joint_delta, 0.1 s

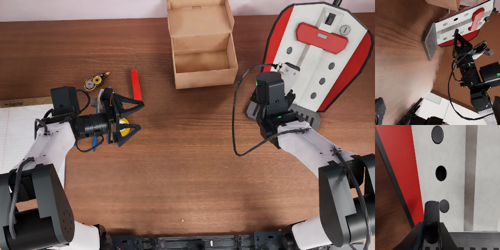R joints 12 95 47 7 29 27, 430 -234 118, 76 -32 -57, -44 -90 -8, 13. L joints 10 95 51 -27 71 -33, 327 146 153, 27 -92 -30, 31 -21 93, 93. Camera 18 25 913, 35 -1 -94, -3 -100 0

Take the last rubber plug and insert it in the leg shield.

R476541517534516464487 L500500500500500500501
